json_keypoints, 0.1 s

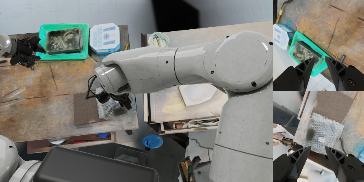R 281 69 105, -3 3 -100, 72 69 0, 44. L 378 441 106, 32 -16 -94, -71 61 -34, 39. Camera 109 -31 874, 26 6 -96, 23 -97 0
{"right": {"points": [285.4, 65.2, 224.8, 258.3, 46.8, 105.0, 304.7, 91.2, 104.8]}, "left": {"points": [340.6, 459.6, 218.6, 357.5, 458.8, 96.2, 399.5, 422.4, 116.6]}}

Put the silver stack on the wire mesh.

{"right": {"points": [299.0, 3.4, 234.2, 265.8, -9.1, 115.1, 313.0, 35.1, 114.9]}, "left": {"points": [340.6, 459.5, 218.8, 357.3, 459.1, 96.2, 399.9, 422.3, 116.8]}}
